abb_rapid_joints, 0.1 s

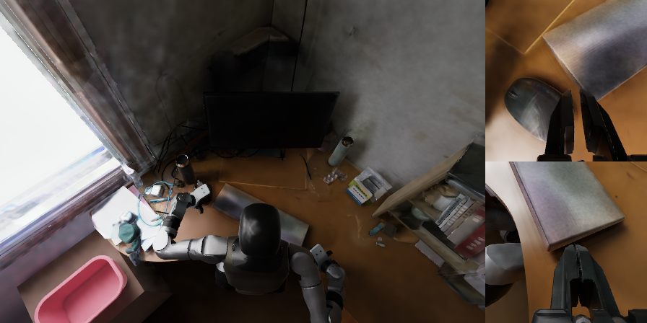R joints 59 -28 -24 -19 15 -20 52, 71 -221 52, 63 48 -61, 66 -74 10, 0. L joints 0 72 -2 -7 -34 21 -52, 249 211 63, 39 -58 -72, -83 -56 0, 7. Camera -135 50 1164, 47 3 -88, 9 -100 2
T_ROB_R: MoveAbsJ [58.6,-28.4,-24.1,-19.2,15.1,-20.3,52.4], vmax, fine, tool0;
T_ROB_R: g_MoveTo 0.0;
T_ROB_L: MoveAbsJ [0.3,71.9,-1.7,-7.4,-33.8,20.9,-52.0], vmax, fine, tool0;
T_ROB_L: g_MoveTo 7.1;

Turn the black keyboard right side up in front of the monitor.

T_ROB_L: MoveAbsJ [-6.3,71.3,-7.5,0.5,-28.9,13.2,-60.8], vmax, fine, tool0;
T_ROB_L: g_MoveTo 0.0;
